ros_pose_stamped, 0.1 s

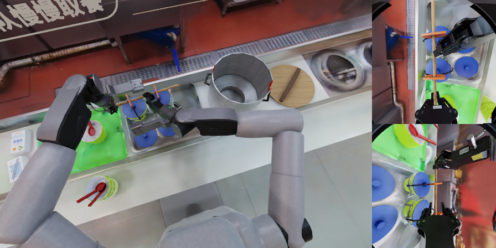R 579 51 169, 80 39 -47, 50 2 87, 30. L 599 192 155, 28 1 -96, -96 -5 -28, 10. Camera 187 4 845, 32 -11 -94, -31 -95 0
right_pose: {position: {x: 0.5788, y: 0.0512, z: 0.1688}, orientation: {x: 0.523, y: 0.678, z: 0.463, w: 0.229}}
right_gripper: {position: 0.0297}
left_pose: {position: {x: 0.5988, y: 0.1920, z: 0.1551}, orientation: {x: -0.718, y: 0.681, z: -0.100, w: 0.100}}
left_gripper: {position: 0.0095}

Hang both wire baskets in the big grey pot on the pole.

right_pose: {position: {x: 0.5883, y: 0.0579, z: 0.1608}, orientation: {x: 0.528, y: 0.673, z: 0.462, w: 0.233}}
right_gripper: {position: 0.0303}
left_pose: {position: {x: 0.5987, y: 0.1918, z: 0.1551}, orientation: {x: -0.718, y: 0.681, z: -0.100, w: 0.100}}
left_gripper: {position: 0.0000}
